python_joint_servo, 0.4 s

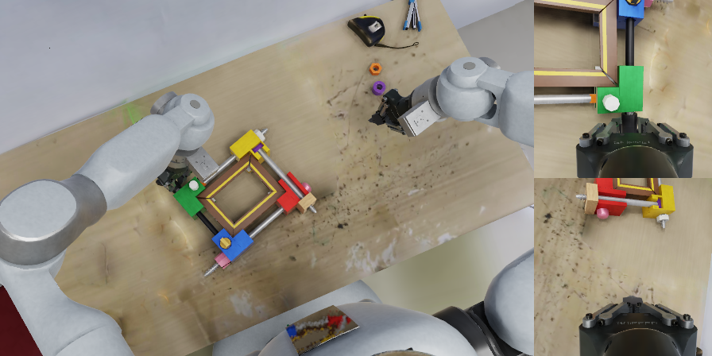R joints -7 10 -62 109 0 -9 -39, 392 -317 139, 28 27 -92, 92 19 34, 0. L joints -11 -75 94 -70 6 -9 68, 456 128 46, -9 25 -96, -30 91 27, 24. Camera 145 41 1239, 20 -9 -98, -42 -91 0
right.servo_j([-0.123, 0.183, -1.089, 1.900, -0.008, -0.159, -0.677])
right.gripper.move(0.000)
left.servo_j([-0.190, -1.305, 1.635, -1.215, 0.097, -0.159, 1.187])
left.gripper.move(0.024)

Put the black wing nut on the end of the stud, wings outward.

left.servo_j([-0.213, -1.180, 1.626, -1.360, 0.150, -0.128, 1.056])
left.gripper.move(0.014)
